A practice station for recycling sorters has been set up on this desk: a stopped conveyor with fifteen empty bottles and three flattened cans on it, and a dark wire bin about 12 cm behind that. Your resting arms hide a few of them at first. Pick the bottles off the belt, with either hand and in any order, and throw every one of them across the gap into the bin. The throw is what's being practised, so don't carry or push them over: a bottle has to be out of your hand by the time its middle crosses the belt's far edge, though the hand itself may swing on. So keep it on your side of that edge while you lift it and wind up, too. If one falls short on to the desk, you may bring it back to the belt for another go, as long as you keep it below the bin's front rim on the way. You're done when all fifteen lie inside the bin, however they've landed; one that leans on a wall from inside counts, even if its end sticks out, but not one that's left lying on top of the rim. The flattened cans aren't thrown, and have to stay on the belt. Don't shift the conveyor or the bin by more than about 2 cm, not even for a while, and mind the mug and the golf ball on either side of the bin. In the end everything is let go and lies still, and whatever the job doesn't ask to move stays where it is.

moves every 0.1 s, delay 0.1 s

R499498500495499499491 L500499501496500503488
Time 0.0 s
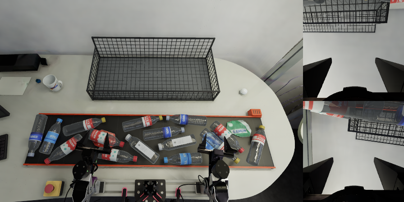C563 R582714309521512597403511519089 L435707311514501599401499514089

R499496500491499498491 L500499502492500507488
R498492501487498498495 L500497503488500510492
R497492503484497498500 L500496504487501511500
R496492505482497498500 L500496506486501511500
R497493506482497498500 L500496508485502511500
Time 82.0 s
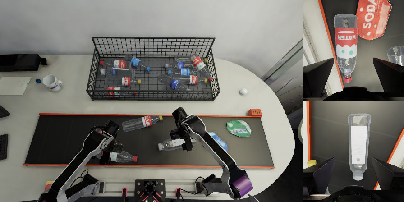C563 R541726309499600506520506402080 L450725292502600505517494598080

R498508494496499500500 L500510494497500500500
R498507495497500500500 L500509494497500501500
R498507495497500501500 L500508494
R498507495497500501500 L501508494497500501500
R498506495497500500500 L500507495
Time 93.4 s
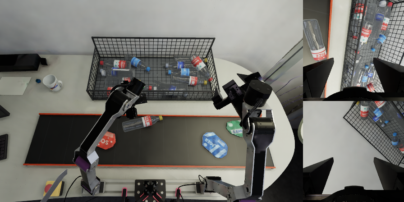C563 R576642341499544590422555472088 L476687344496587549484451586080

R518509481502508515500 L507541491486497499500
R516509481502508515500 L507541490486497499500
R515510480502507516500 L507541491486497500500
R514510480503507516500 L507541492486497500500
R514511479503508515500 L507542492486497499500
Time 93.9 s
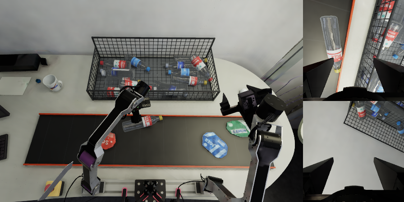C563 R584646333499540592407533485088 L480705340497596529480471594080

R512512479503507515500 L507541491486497499500
R507508486502504509500 L503526494491498500500
R506508488501504508500 L503523495492498500500
R504507489502504510500 L504523495492498499500
R505508488502504510500 L504525495492498500500
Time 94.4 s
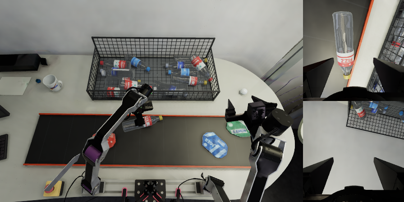C563 R588650327501537593401515495088 L482718338499599513477487596080

R502505491501502506500 L502518497494498501500
R501505493501502505500 L502514497495499500500
R500505494501501506500 L502512497496499500500
R501505494501501505500 L501512497496498500500
R501504495501501504500 L501512497496498500500
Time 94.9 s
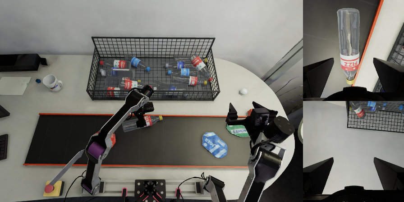C563 R590652323501535594400507499088 L484724337498600506475494597080

R500504495501501504500 L501511497496499500500
R500504495501501504500 L501510497496499500500
R500503495501501504500 L501510497496499500500
R500503496501501504500 L501510497496499500500
R499502497500500503500 L500507498
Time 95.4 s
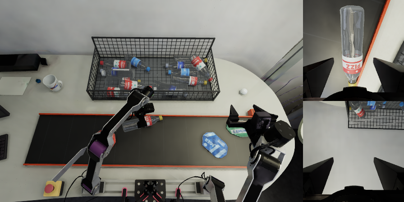C563 R591654322502534594400502502088 L484728336499600501474499597080

R499501499 L500504499
L500502499
R498501500 L500502499
R498501499 L500501499
hold
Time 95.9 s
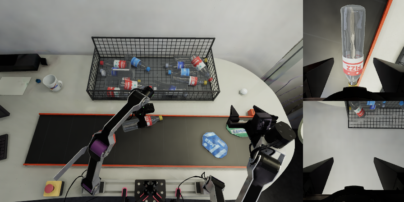C563 R591654321501534594400501501088 L484729336499600500474500597080

hold
hold
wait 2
L500510499
L500520499
L499526499
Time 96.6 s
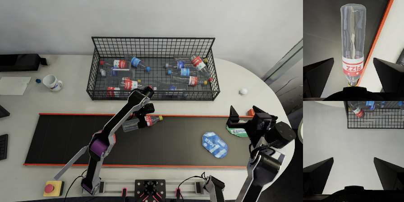C563 R591654321501534594400500501088 L485732336499600500473500596080

L498527498
L499527498
L498528498
L499525498
L498522498
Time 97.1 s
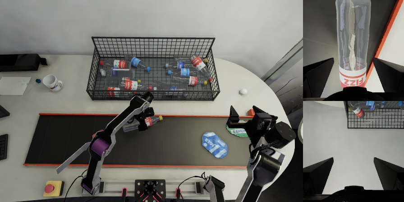C563 R591654321501534594400500501088 L484744336499600500473500596080

L499515499500500500460
L499509499500500500460
L500503500500500500460
L500500500500500500460
L500488500500500500460
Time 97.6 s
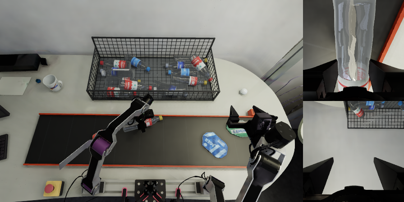C563 R591654321501534594400500501088 L484748336499600500473500596049

L499476500500500500460
L498458501505501500460
L497443502511501500490
L496440501518502501490
L497443500522503501490
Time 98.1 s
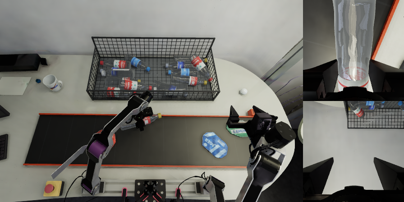C563 R591654321501534594400500501088 L481731336496600509473490596049

L496448496522504501490
L493450495522503501490
L491450495522503501490
L492450495522503501490
L491450494522504502490
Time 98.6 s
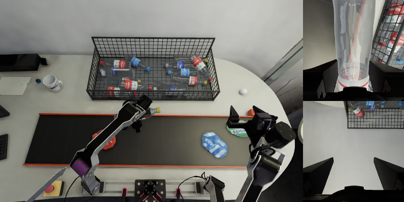C563 R591654321501534594400500501088 L478708335493590544478456587049

L491451494522504502490
L490451493522504502490
L489451493522504501490
L489452493522503501490
L488452493522503501490
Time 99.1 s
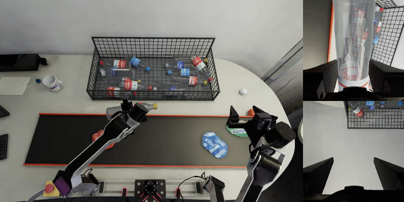C563 R591654321501534594400500501088 L472686333492568573485427566049

L488452492522503502490
L487452492522503502490
L488452492522503501490
L487453491522503501490
L486453491522503501490
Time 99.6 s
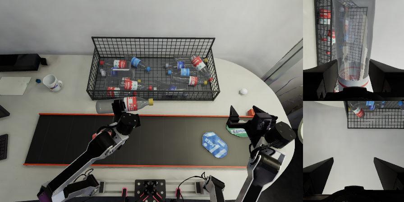C563 R591654321501534594400500501088 L467664330493537593493407536049

L486453491522503501490
L486456491522502501490
L487460491521502500490
L488465492521502501490
L488468493521502501490
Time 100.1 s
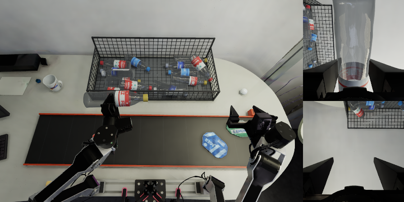C563 R591654321501534594400500501088 L462643327498500600498400500049

L489473494521502501490
L490477495521502501490
L492482496521501501519
L492485496521500500519
L495493498512500500516
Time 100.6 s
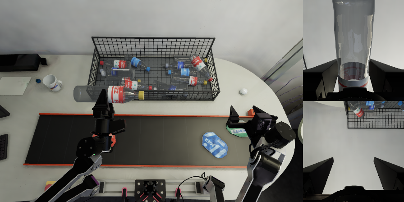C563 R591654321501534594400500501088 L459630325502464593499407464064

L497501500503499500500
hold
hold
hold
hold
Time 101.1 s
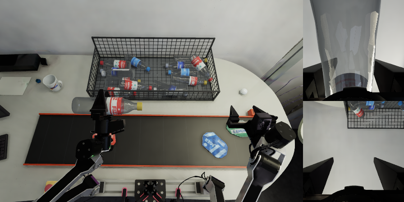C563 R591654321501534594400500501088 L458630325501461592499408461066

L501503499493500500460
L503507500485500500460
L505506498482500499460
L504501497483500498460
L505502498482501499460
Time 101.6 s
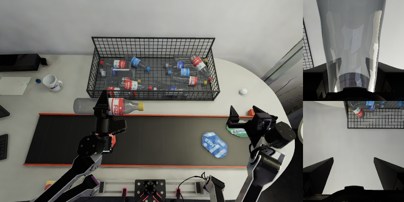C563 R591654321501534594400500501088 L459636326500484599500401484049

L506504499481501500460
L505504499481500500490
L506503500482500500490
L506504501482500500490
L507505501482500501490
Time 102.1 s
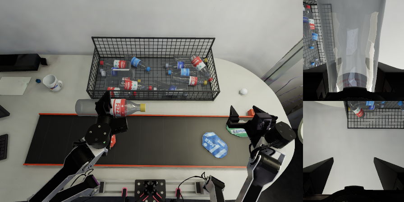C563 R591654321501534594400500501088 L461640325500518598500402518049

L507505501481500501490
L507505501481500500490
L507505502481500500490
L506505503481500500490
L505505503484499500490
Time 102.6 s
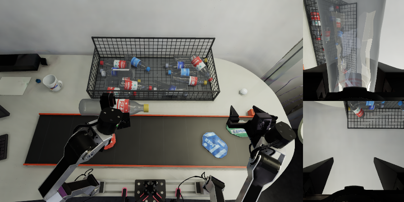C563 R591654321501534594400500501088 L464645325501551586502414550049

L505504503486499499490
L504505516488500499490
L502505530490499500490
L500491547503498500519
L502476556515499500519
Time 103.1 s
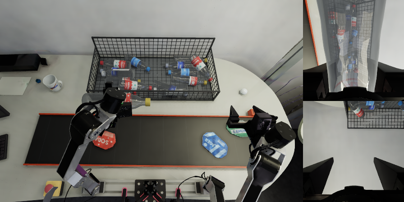C563 R591654321501534594400500501088 L466646334501563577502423563051

L501467558521499499516
L499465555521499498500
L498480528513498499523
L499495502504499500523
L499502477500500500513
